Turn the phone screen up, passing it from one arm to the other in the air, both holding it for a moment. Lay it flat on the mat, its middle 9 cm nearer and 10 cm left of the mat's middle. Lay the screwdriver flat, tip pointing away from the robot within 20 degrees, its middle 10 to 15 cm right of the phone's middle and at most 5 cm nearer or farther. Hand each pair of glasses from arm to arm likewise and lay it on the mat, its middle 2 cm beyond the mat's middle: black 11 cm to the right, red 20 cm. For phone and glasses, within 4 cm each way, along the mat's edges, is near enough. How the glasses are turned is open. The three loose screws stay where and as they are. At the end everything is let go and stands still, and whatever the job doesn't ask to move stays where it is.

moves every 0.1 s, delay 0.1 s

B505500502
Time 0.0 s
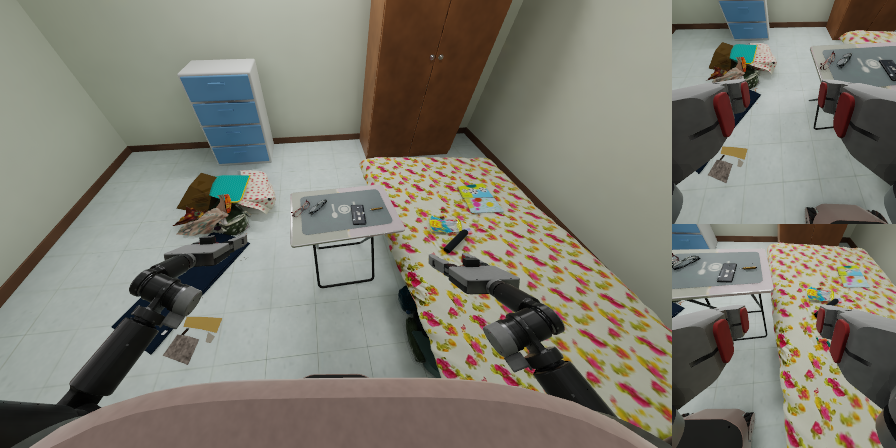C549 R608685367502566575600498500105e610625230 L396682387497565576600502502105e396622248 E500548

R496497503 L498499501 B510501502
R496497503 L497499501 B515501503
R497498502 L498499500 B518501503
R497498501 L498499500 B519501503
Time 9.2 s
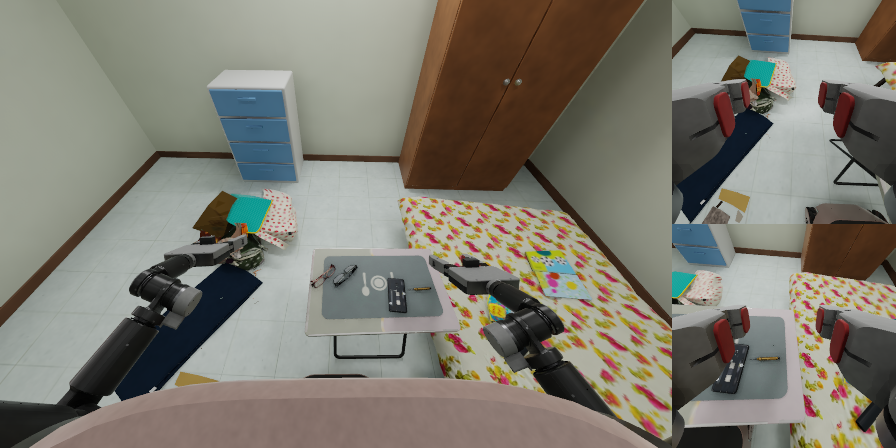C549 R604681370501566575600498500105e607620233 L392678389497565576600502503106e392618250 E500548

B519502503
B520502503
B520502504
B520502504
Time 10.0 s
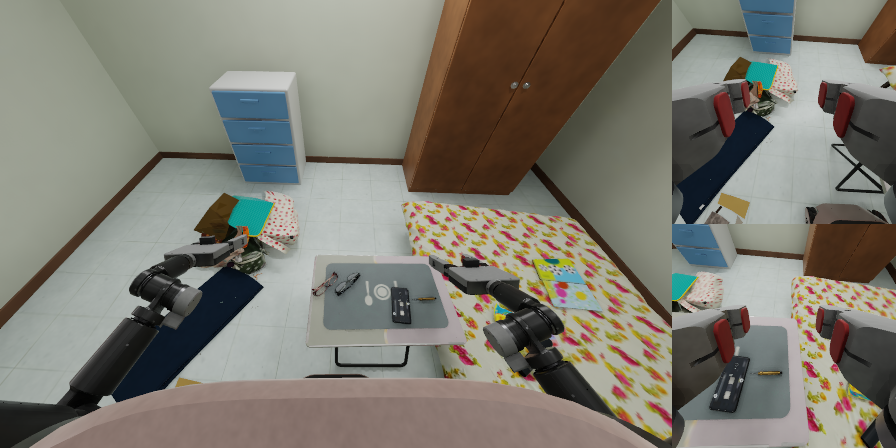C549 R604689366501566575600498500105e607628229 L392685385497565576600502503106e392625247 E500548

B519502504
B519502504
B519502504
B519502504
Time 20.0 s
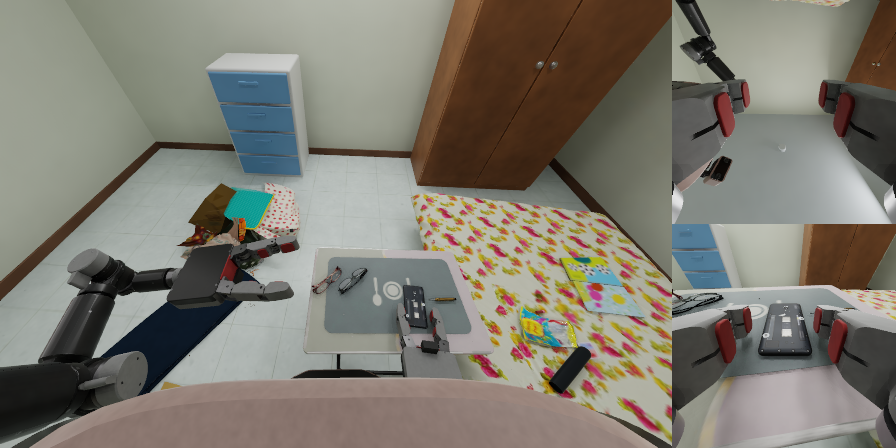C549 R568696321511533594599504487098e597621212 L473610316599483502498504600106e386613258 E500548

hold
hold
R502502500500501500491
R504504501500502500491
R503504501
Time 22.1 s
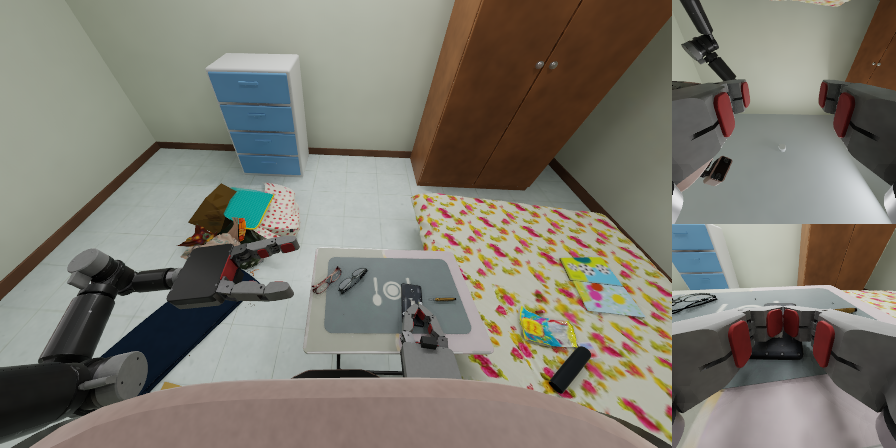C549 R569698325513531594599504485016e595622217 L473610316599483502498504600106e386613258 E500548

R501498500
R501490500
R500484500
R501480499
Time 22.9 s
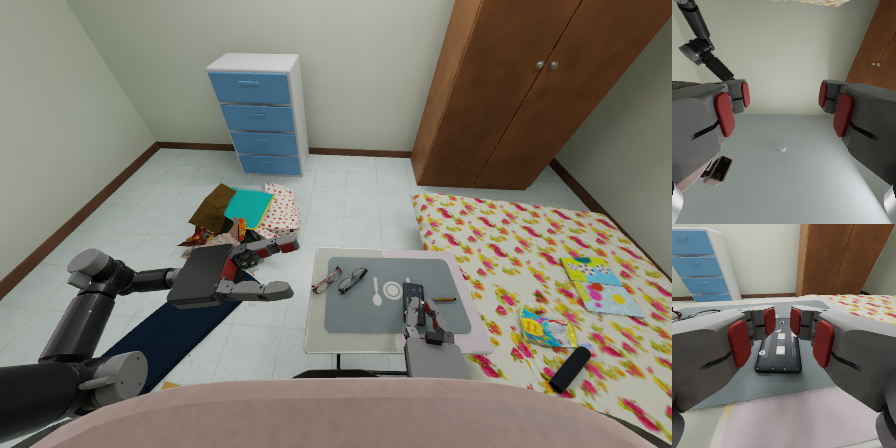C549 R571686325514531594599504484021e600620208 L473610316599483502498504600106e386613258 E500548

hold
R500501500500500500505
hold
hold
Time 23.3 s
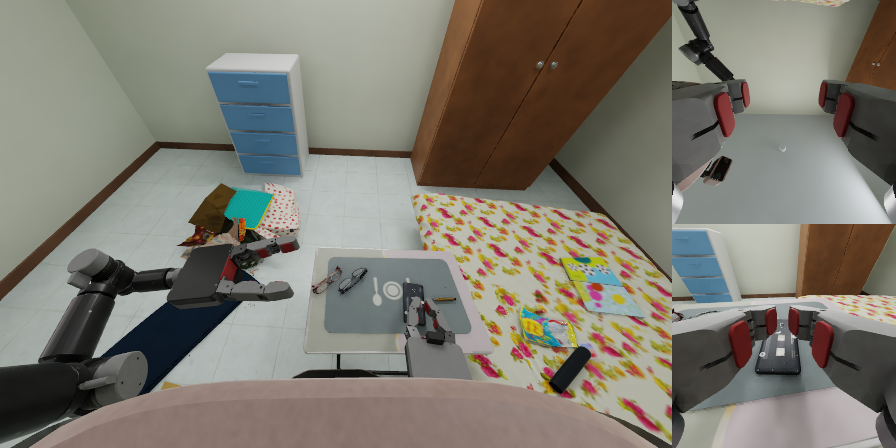C549 R571686325514531594599504484021e600619207 L473610316599483502498504600106e386613258 E500548

R500500500500500500506
hold
hold
R500500500500500500505
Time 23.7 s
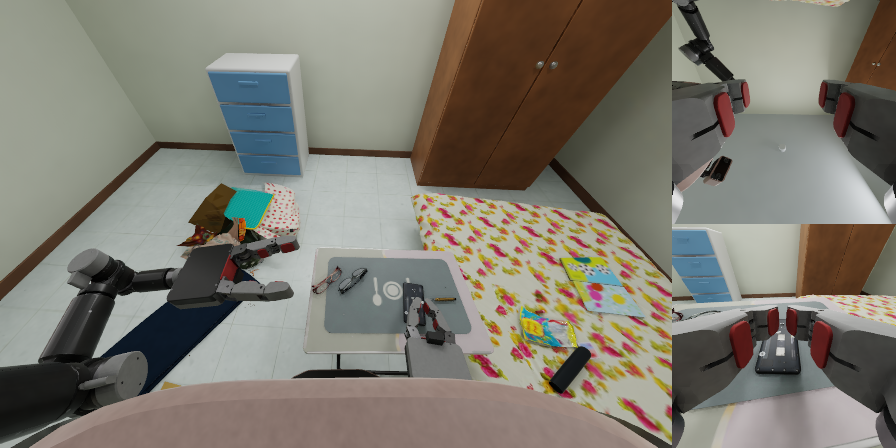C549 R571686325514531594599504484023e600619207 L473610316599483502498504600106e386613258 E500548

hold
hold
hold
hold
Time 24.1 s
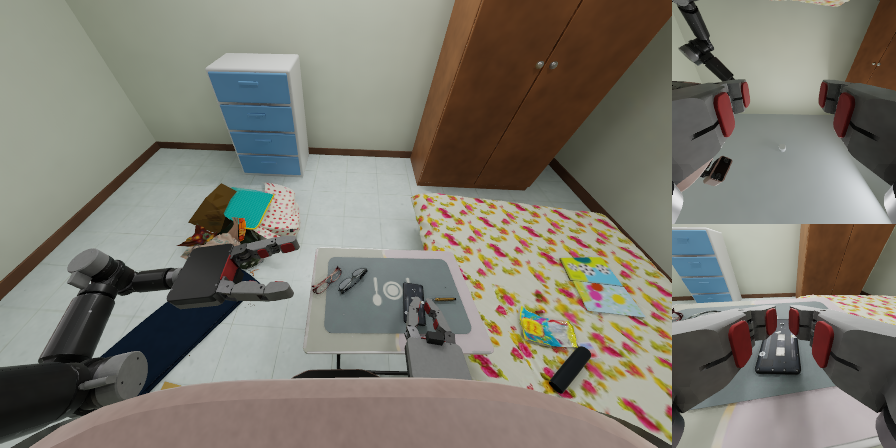C549 R571686325514531594599504485026e600619207 L473610316599483502498504600106e386613258 E500548

hold
hold
R500501500500500500506
hold
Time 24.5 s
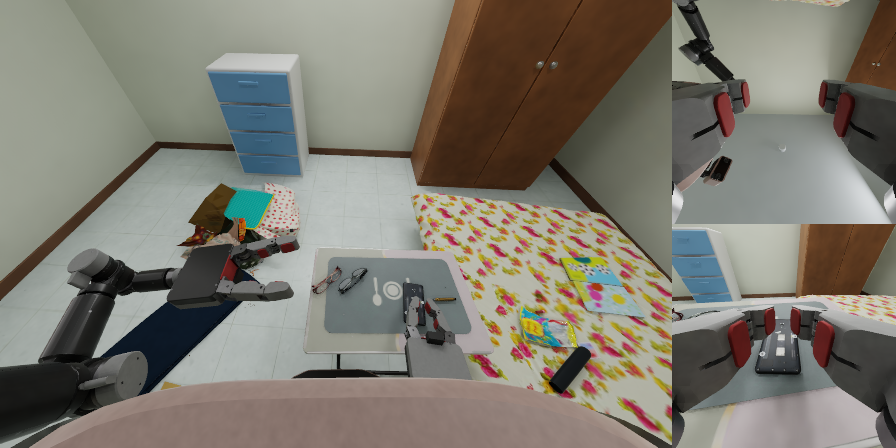C549 R571686325514531594599504484025e600619207 L473610316599483502498504600106e386613258 E500548

hold
R500500500500500500506
hold
hold
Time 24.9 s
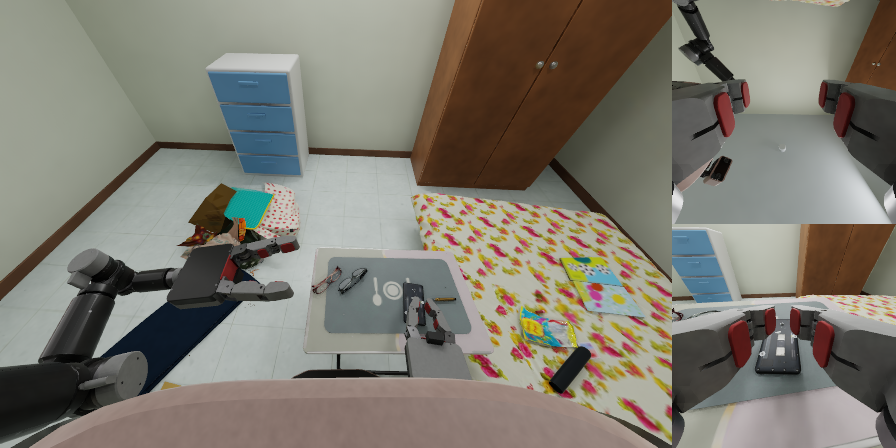C549 R571686325514531594599504485021e600619207 L473610316599483502498504600106e386613258 E500548

hold
hold
hold
hold
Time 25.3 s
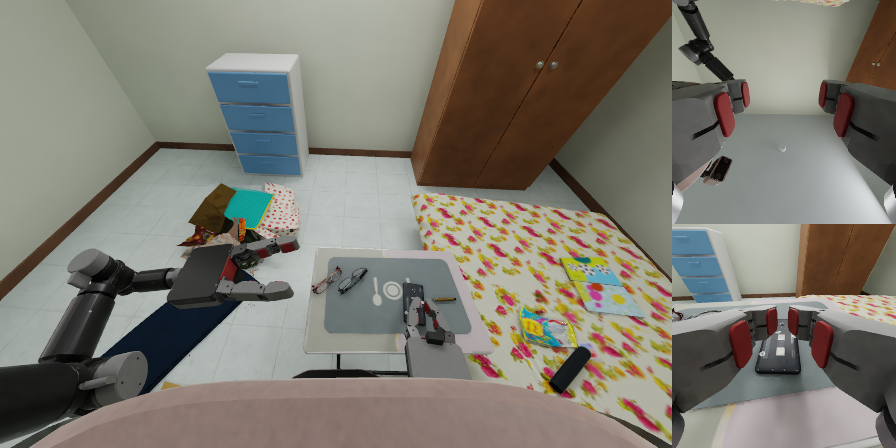C549 R571686325514531594599504485021e600619207 L473610316599483502498504600106e386613258 E500548

R500501500500500500506
hold
hold
R500500499500500500506
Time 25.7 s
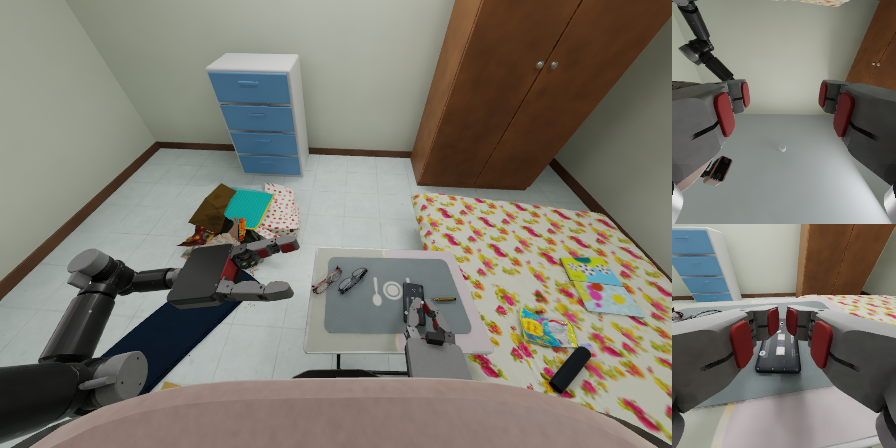C549 R571686325513531594599504485028e600619207 L473610316599483502498504600106e386613258 E500548

hold
hold
hold
hold
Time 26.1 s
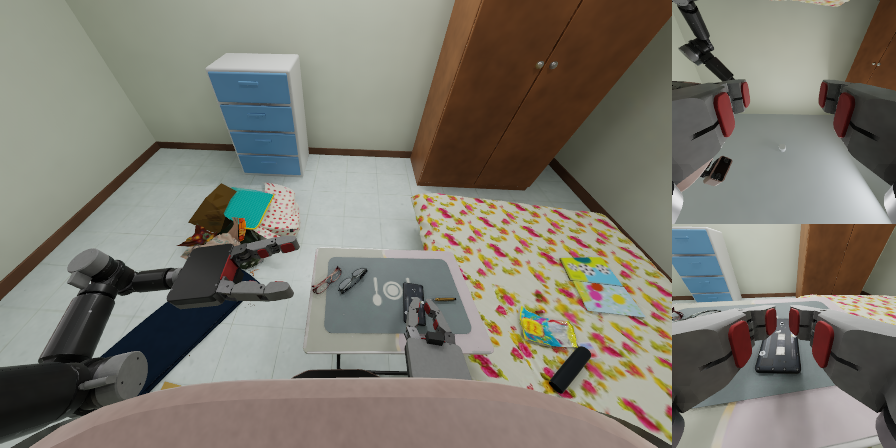C549 R571686325513531594599504485026e600619207 L473610316599483502498504600106e386613258 E500548

hold
hold
R500500500500500500506
hold
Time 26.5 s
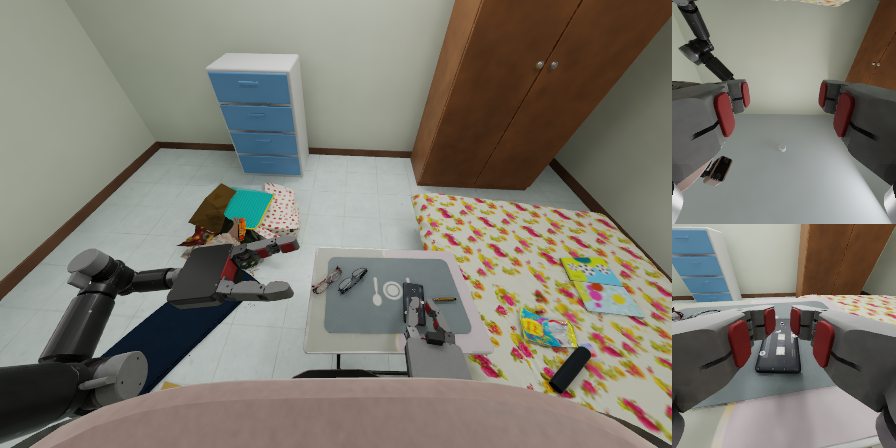C549 R571686325513531594599504485027e600619207 L473610316599483502498504600106e386613258 E500548

hold
R500500500500500500506
R500501500
hold
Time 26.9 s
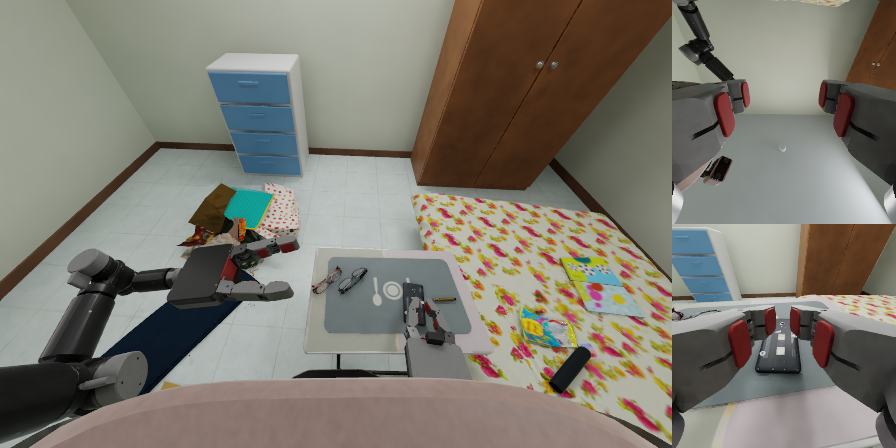C549 R571686325513531594599504485024e600619207 L473610316599483502498504600106e386613258 E500548

hold
hold
hold
hold
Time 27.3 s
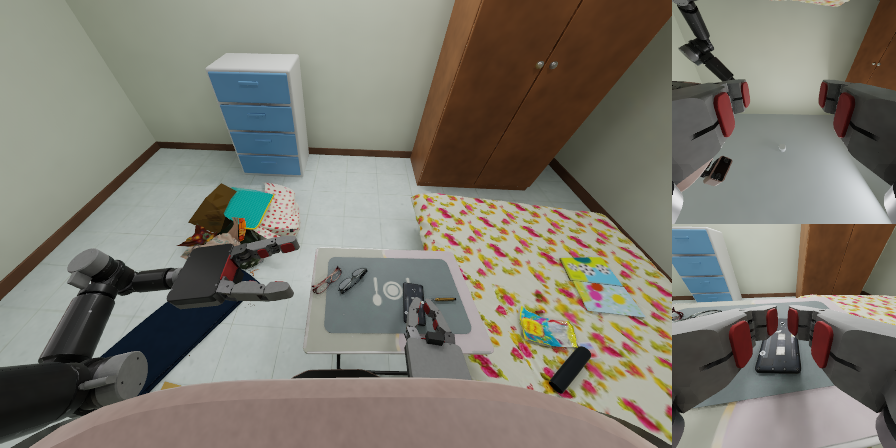C549 R571686325513531594599504485021e600619207 L473610316599483502498504600106e386613258 E500548

R501500500500500500506
hold
hold
R500500500500500500506
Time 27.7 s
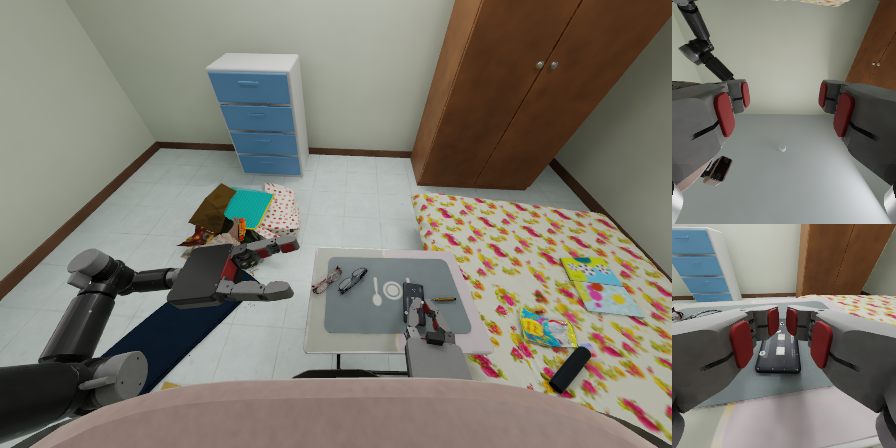C549 R571686325513531594599504485028e600619207 L473610316599483502498504600106e386613258 E500548

hold
hold
hold
hold
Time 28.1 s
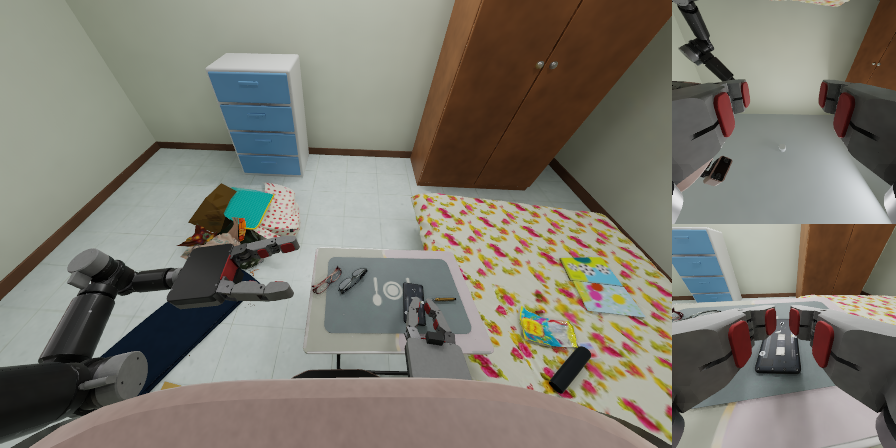C549 R571686325513531594599504485027e600619207 L473610316599483502498504600106e386613258 E500548

hold
hold
R500500500500500500506
hold
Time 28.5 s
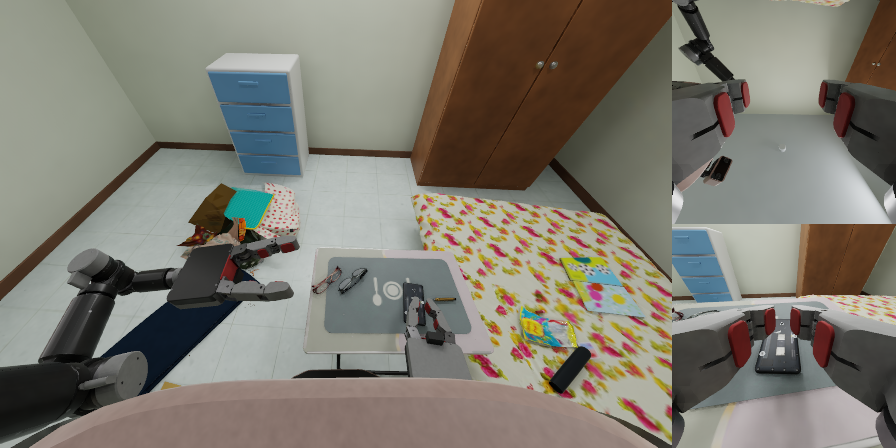C549 R571686325513531594599504485025e600619207 L473610316599483502498504600106e386613258 E500548

hold
R500501500500500500506
hold
hold
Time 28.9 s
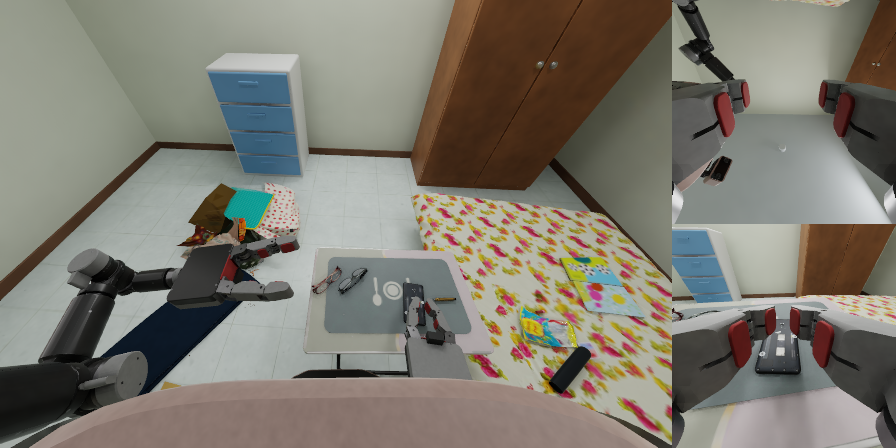C549 R571686325513531594599504485020e600619207 L473610316599483502498504600106e386613258 E500548

hold
hold
hold
hold
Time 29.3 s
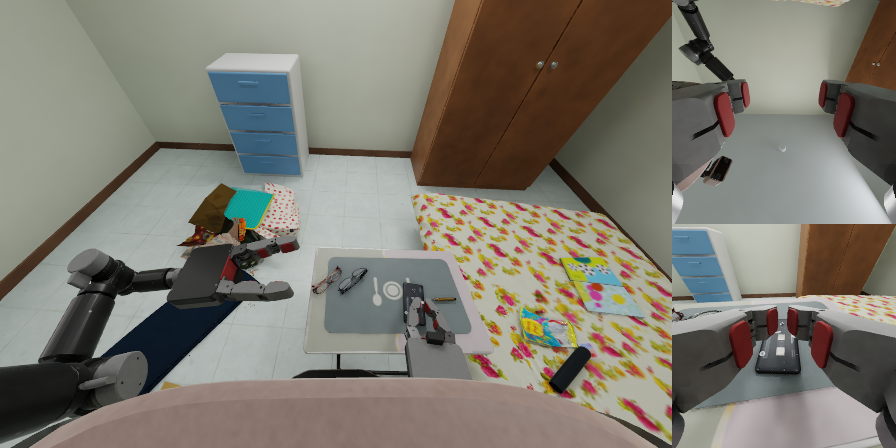C549 R571686325513531594599504485023e600619207 L473610316599483502498504600106e386613258 E500548

R500500500500500500505
hold
hold
R500500500500500500507
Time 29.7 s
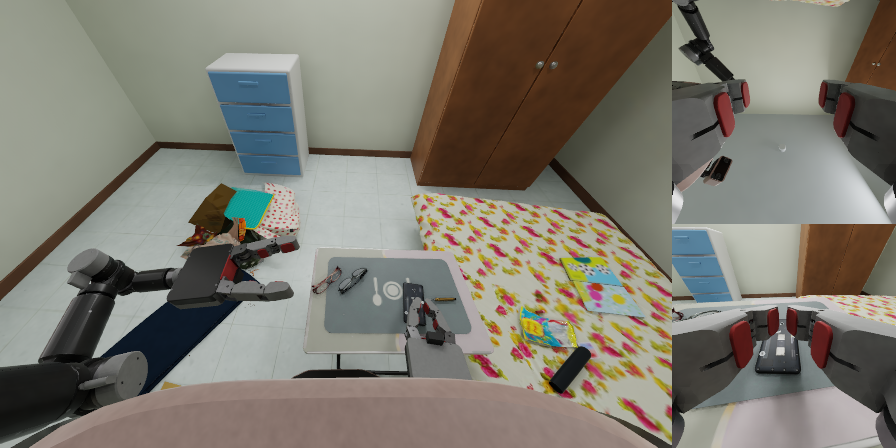C549 R571686325513531594599504485028e600619207 L473610316599483502498504600106e386613258 E500548

hold
hold
hold
hold
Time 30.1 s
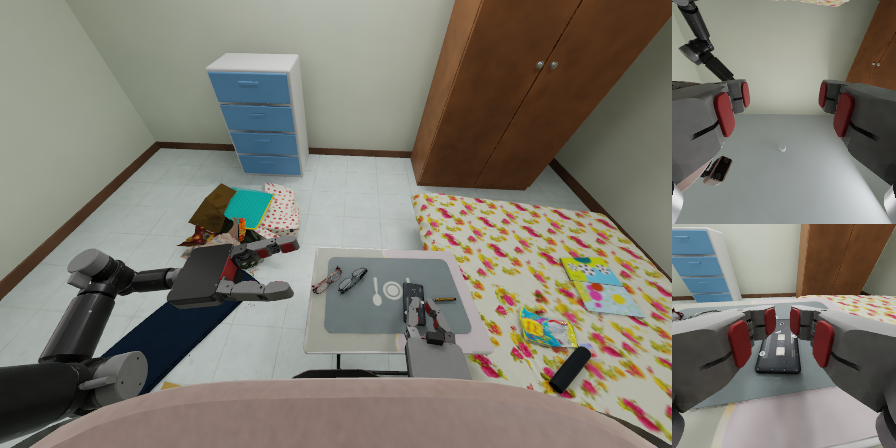C549 R571686325513531594599504485028e600619207 L473610316599483502498504600106e386613258 E500548

hold
hold
R500501500500500500505
hold
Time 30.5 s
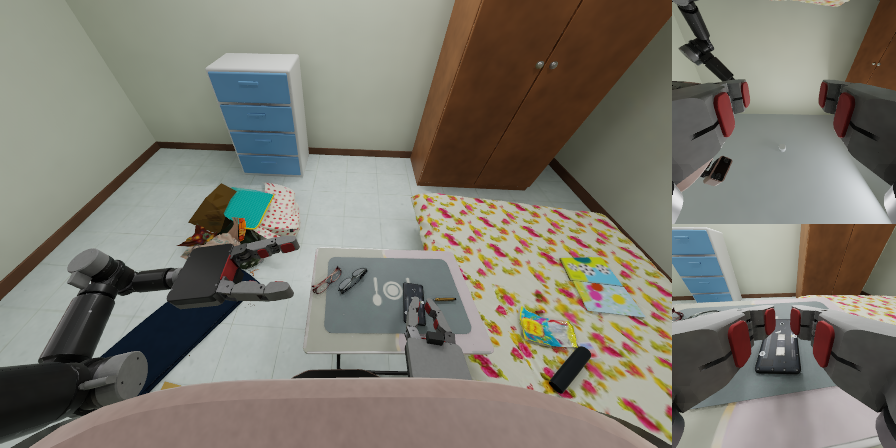C549 R571686325513531594599504485024e600619207 L473610316599483502498504600106e386613258 E500548

hold
R500500500500500500507
hold
hold
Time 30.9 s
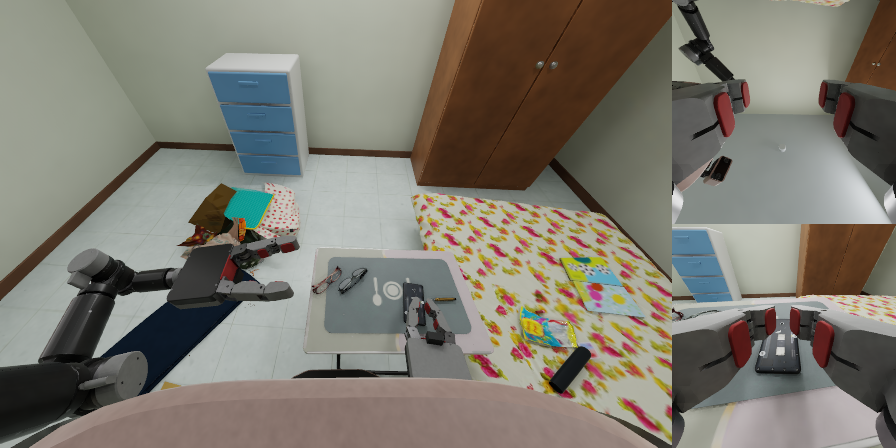C549 R571686325513531594599504485020e600619207 L473610316599483502498504600106e386613258 E500548

R500500500500500500505
hold
hold
hold
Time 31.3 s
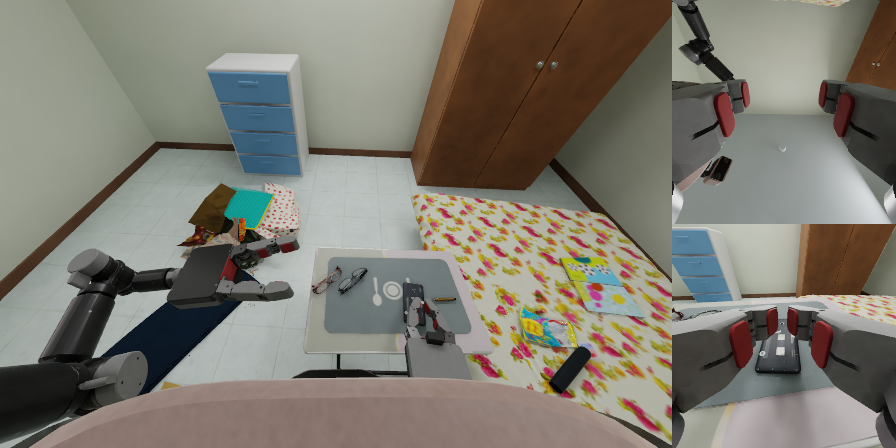C549 R571686325513531594599504485023e600619207 L473610316599483502498504600106e386613258 E500548

R500501500500500500505
hold
hold
R500500499500500500507
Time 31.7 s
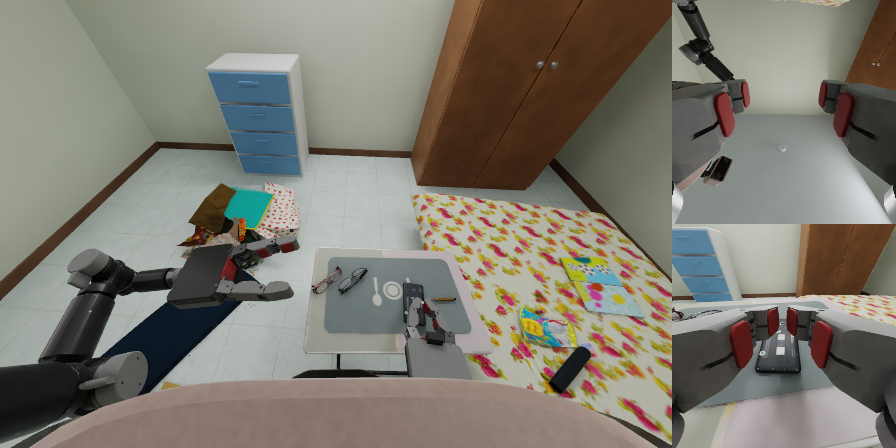C549 R571686325513531594599504485024e600619207 L473610316599483502498504600106e386613258 E500548

hold
hold
R500501500500500500505
hold
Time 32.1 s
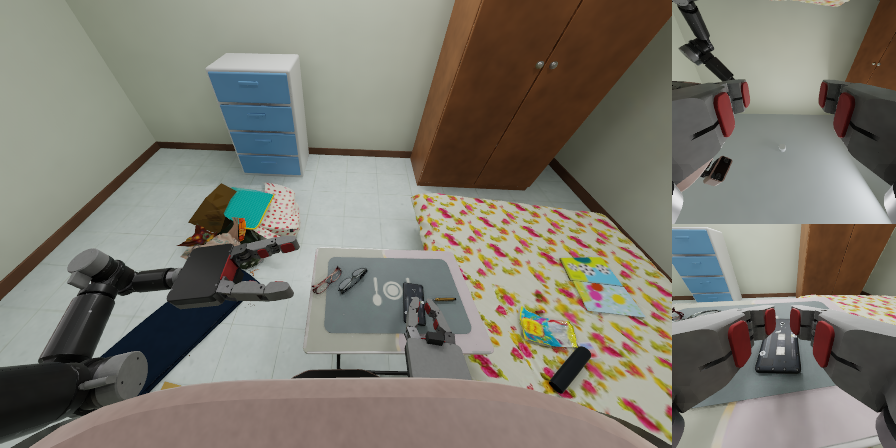C549 R571686324513531594599504485028e600619207 L473610316599483502498504600106e386613258 E500548

hold
hold
R500500500500500500505
hold
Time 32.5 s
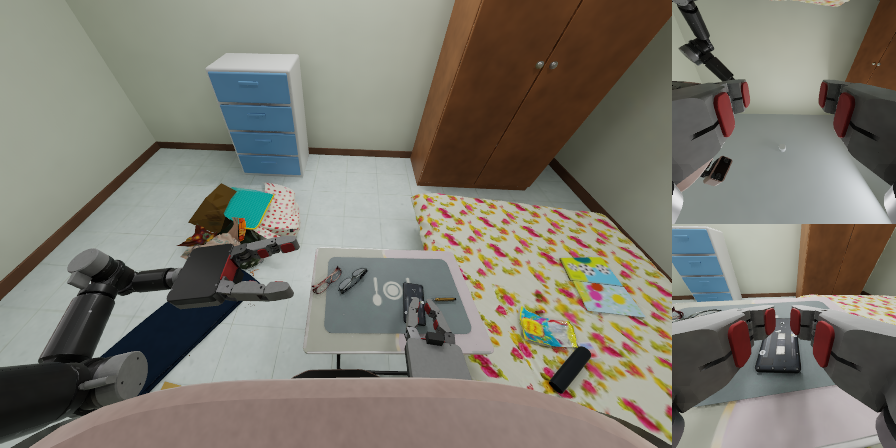C549 R570687324513532594599503485024e600619207 L473610316599483502498504600106e386613258 E500548

hold
R500500500500500500507
hold
hold
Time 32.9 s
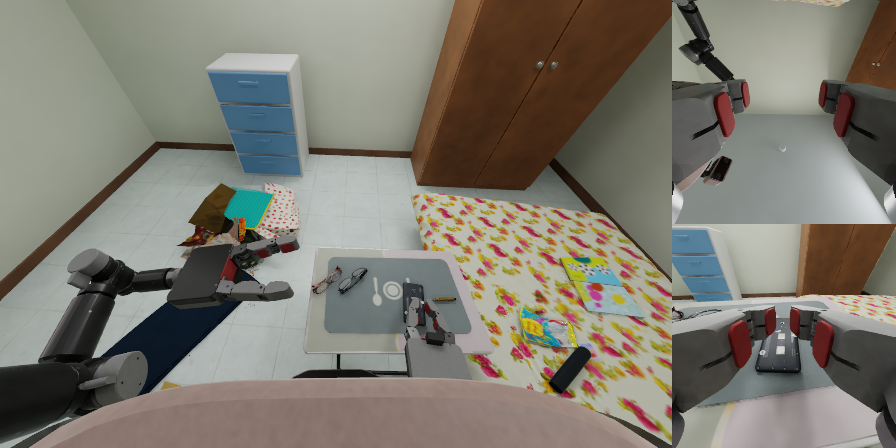C549 R570687324513532594599503485020e600619207 L473610316599483502498504600106e386613258 E500548

R500500500500500500505
hold
hold
hold
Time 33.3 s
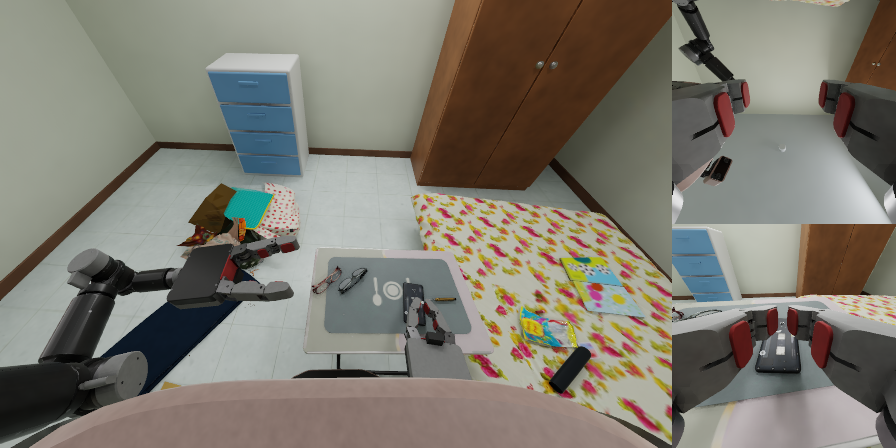C549 R571686324513531594599504485023e600619207 L473610316599483502498504600106e386613258 E500548

R500500500500500500505
hold
hold
R500501500500500500507
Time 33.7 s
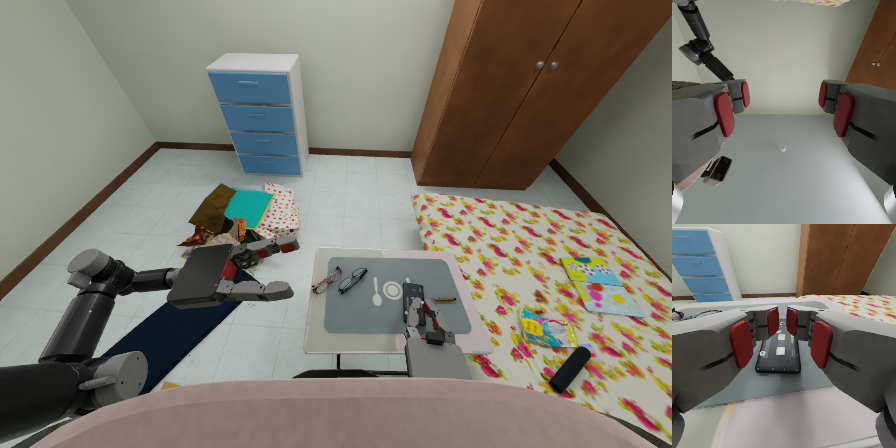C549 R571686325513531594599504485024e600619207 L473610316599483502498504600106e386613258 E500548

hold
hold
hold
hold
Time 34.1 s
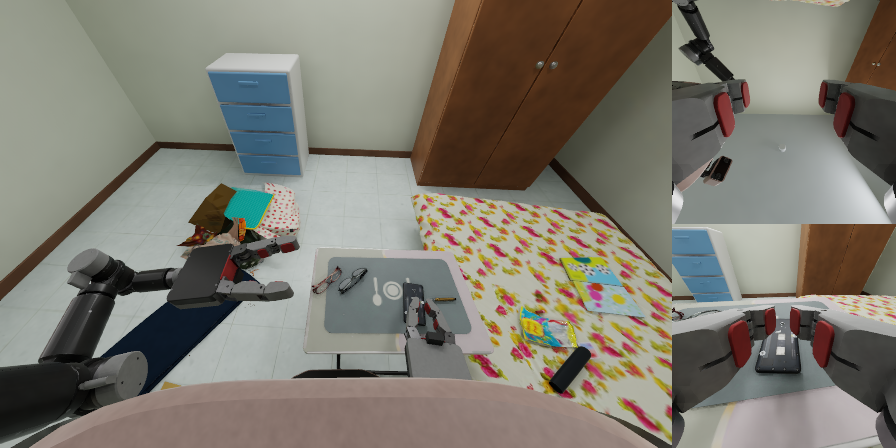C549 R571686325513531594599504485028e600619207 L473610316599483502498504600106e386613258 E500548

hold
hold
R500500500500500500505
hold
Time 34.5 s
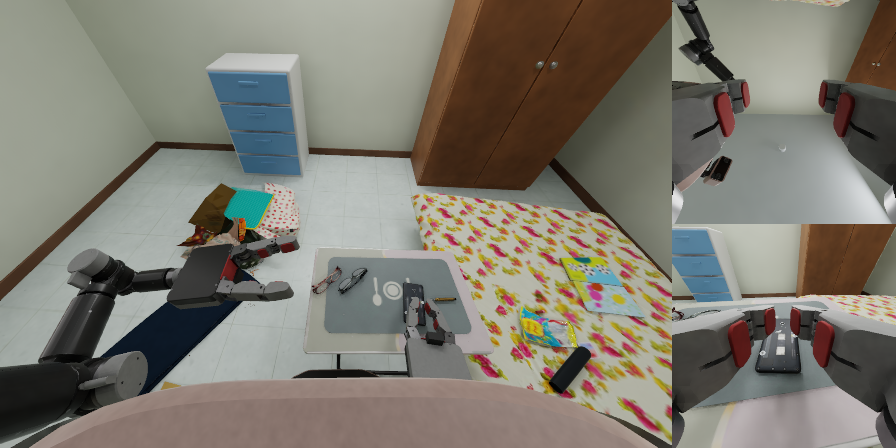C549 R570686325513531594599504485026e600619207 L473610316599483502498504600106e386613258 E500548

hold
R500500500500500500506
hold
hold
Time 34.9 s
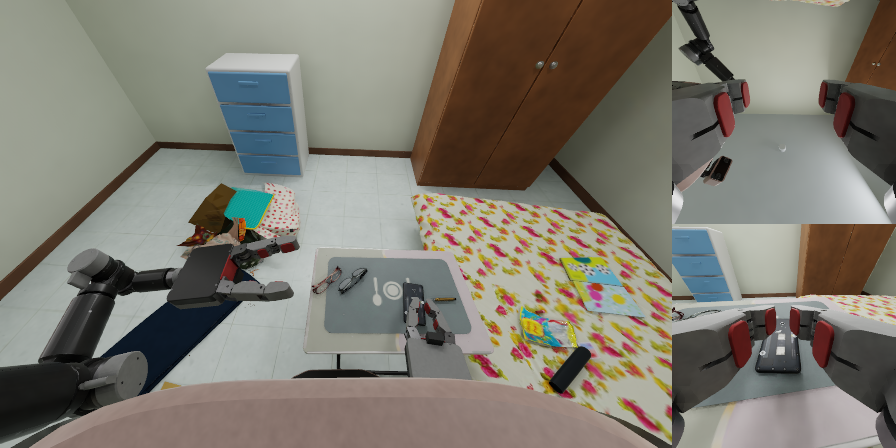C549 R570686325513531594599504485020e600619207 L473610316599483502498504600106e386613258 E500548

hold
hold
hold
hold
